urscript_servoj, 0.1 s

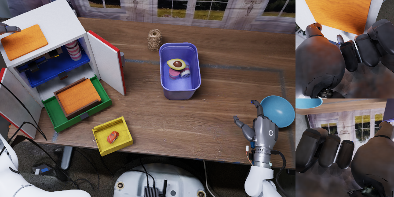R joints -93 -52 -7 -126 -19 -23 -42, 475 -276 167, 75 31 -58, -61 67 -43, 76, tips -67 -120 237, -65 -209 236, -22 -139 132, -6 -145 127, 10 -152 120. L joints 24 61 -7 -90 19 59 -56, 598 594 393, 42 -54 -73, 35 84 -42, 42, tips -56 142 223, -55 195 223, -24 151 121, -4 154 117, 18 153 117. Camera 25 59 1118, 44 5 -90, 11 -99 0
servoj([-1.6256, -0.8989, -0.1252, -2.2043, -0.3359, -0.4042, -0.7350]) # right
rq_move(50) # right
set_thumb([-0.067, -0.120, 0.237]) # right
set_index([-0.065, -0.209, 0.236]) # right
set_middle([-0.022, -0.139, 0.132]) # right
set_ring([-0.006, -0.145, 0.127]) # right
set_little([0.010, -0.152, 0.120]) # right
servoj([0.4166, 1.0689, -0.1153, -1.5785, 0.3296, 1.0306, -0.9742]) # left
rq_move(140) # left
set_thumb([-0.056, 0.142, 0.223]) # left
set_index([-0.055, 0.195, 0.223]) # left
set_middle([-0.024, 0.151, 0.121]) # left
set_ring([-0.004, 0.154, 0.117]) # left
set_little([0.018, 0.153, 0.117]) # left

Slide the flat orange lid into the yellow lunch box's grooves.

rq_move(47) # right
set_thumb([-0.067, -0.121, 0.237]) # right
servoj([0.4019, 1.0576, -0.1140, -1.5444, 0.3282, 1.0096, -0.9601]) # left
rq_move(133) # left
set_thumb([-0.056, 0.143, 0.223]) # left
